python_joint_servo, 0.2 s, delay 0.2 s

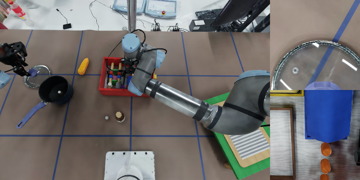R joints 37 -29 57 -73 100 -114, 644 -12 66, 26 -1 -97, 4 100 0, 20. L joints -68 -103 -79 -110 -132 30, 585 633 92, 0 0 -100, -87 -49 0, 76. Camera 188 -20 788, 36 -1 -93, 0 -100 1
right.servo_j([0.647, -0.503, 0.988, -1.281, 1.753, -1.986])
right.gripper.move(0.020)
left.servo_j([-1.188, -1.792, -1.380, -1.923, -2.302, 0.526])
left.gripper.move(0.076)

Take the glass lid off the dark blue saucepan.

right.servo_j([0.639, -0.497, 0.943, -1.242, 1.747, -1.978])
right.gripper.move(0.000)
